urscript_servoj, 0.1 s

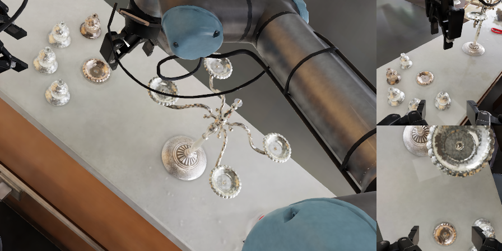R joints 112 -69 90 -112 -90 -23, 522 -65 145, 0 0 -100, -72 70 -1, 78. L joints 53 -83 133 -180 -112 -155, 447 122 161, 24 -67 -71, -94 -34 0, 63. Camera 0 -1 847, 50 -25 -83, 15 -92 36
servoj([1.9611, -1.1963, 1.5781, -1.9556, -1.5784, -0.4041]) # right
rq_move(27) # right
servoj([0.9178, -1.4496, 2.3259, -3.1465, -1.9630, -2.7104]) # left
rq_move(73) # left

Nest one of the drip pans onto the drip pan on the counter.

servoj([1.9156, -1.4306, 1.6605, -1.8011, -1.5782, -0.4483]) # right
rq_move(74) # left
